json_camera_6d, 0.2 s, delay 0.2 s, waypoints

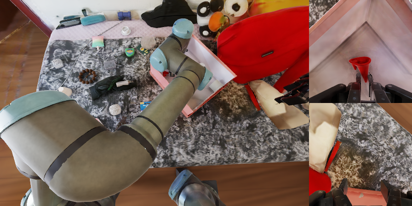R 468 -31 454, 2 27 96, -72 67 -18, 61. L 95 -179 743, -2 27 96, 7 -96 27, 14. Camera 713, 2 -26 -97
{"right": {"position": [0.468, -0.031, 0.454], "rotation": [0.694, 0.691, -0.204, -0.720, 0.671, -0.175], "gripper": 0.061}, "left": {"position": [0.095, -0.179, 0.743], "rotation": [-0.997, -0.078, -0.004, 0.074, -0.960, 0.269], "gripper": 0.014}}

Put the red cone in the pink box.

{"right": {"position": [0.468, -0.031, 0.453], "rotation": [0.689, 0.696, -0.202, -0.724, 0.667, -0.175], "gripper": 0.062}, "left": {"position": [0.095, -0.176, 0.755], "rotation": [-0.998, -0.063, 0.000, 0.060, -0.963, 0.263], "gripper": 0.003}}
